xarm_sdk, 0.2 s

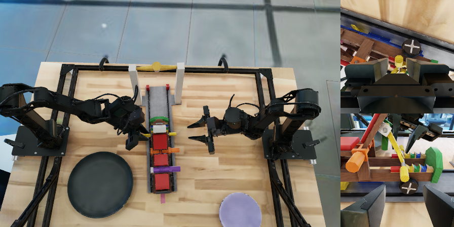R 29 -98 91, -7 96 -25, 100 7 0, 39. L 19 82 71, -20 -72 -67, 93 8 -37, 31. Camera -307 -1 1037, 40 -1 -92, 1 -100 2
right.set_servo_cartesian([28.8, -97.8, 91.3, -179.2, -75.3, 93.2])
right.set_gripper_position(418)
left.set_servo_cartesian([19.1, 81.9, 71.0, -151.3, 40.6, 114.4])
left.set_gripper_position(327)

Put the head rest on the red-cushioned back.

right.set_servo_cartesian([28.8, -97.8, 91.3, -179.2, -75.3, 93.0])
right.set_gripper_position(414)
left.set_servo_cartesian([19.0, 81.9, 71.0, -151.5, 40.7, 114.2])
left.set_gripper_position(330)
